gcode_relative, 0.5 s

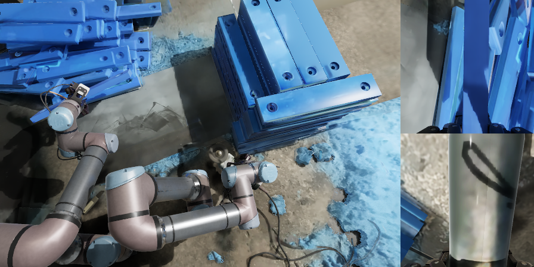R 183 -416 107, 30 23 -93, -59 81 0, 66. L 681 164 247, 68 -1 -74, 73 17 66, 27. Camera 58 -217 1265, 27 -8 -96, -30 -95 0

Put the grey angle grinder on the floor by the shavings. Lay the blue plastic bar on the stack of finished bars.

T1 G91 G1 X-23.0 Y-14.0 Z-2.8 A0.2 B-0.1 C-3.6 S24.5
T2 G91 G1 X13.2 Y10.2 Z7.7 A0.7 B-4.5 C-2.0 S0.0
